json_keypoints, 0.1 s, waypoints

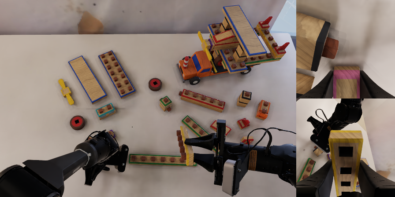R 197 -57 239, 24 93 -27, 70 3 71, 31. L 226 232 18, 6 33 -94, -99 17 -1, 31. Camera 10 47 845, 48 0 -88, -1 -100 0
{"right": {"points": [168.3, -168.6, 271.6, 179.1, -57.4, 220.7, 214.9, -55.9, 257.2]}, "left": {"points": [218.8, 192.0, 131.0, 201.4, 236.0, 17.9, 251.3, 227.4, 18.2]}}

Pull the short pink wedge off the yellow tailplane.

{"right": {"points": [194.1, -180.2, 270.4, 241.1, -76.7, 230.7, 252.5, -77.5, 247.2]}, "left": {"points": [219.3, 185.7, 140.8, 194.4, 232.7, 28.4, 258.4, 220.8, 28.1]}}
